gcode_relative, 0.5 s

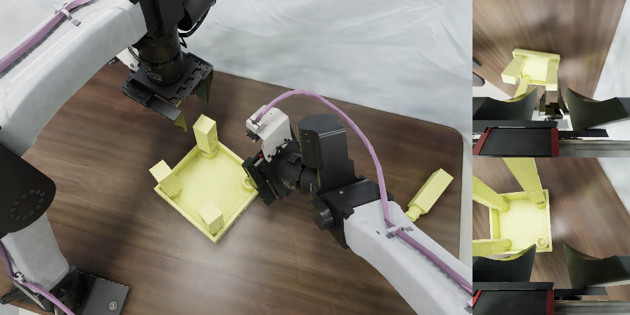R 308 -4 65, 33 69 -64, 88 -47 -5, 62. L 343 141 166, 0 4 -100, 96 -27 -1, 62. Camera 83 -15 683, 36 10 -93, 27 -96 0

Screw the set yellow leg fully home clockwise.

T1 G91 G1 X0.5 Y-21.2 Z-6.6 A-4.1 B2.5 C-4.7 S62.5
T2 G91 G1 X-1.4 Y-7.3 Z-0.1 A-0.6 B0.1 C0.0 S62.3
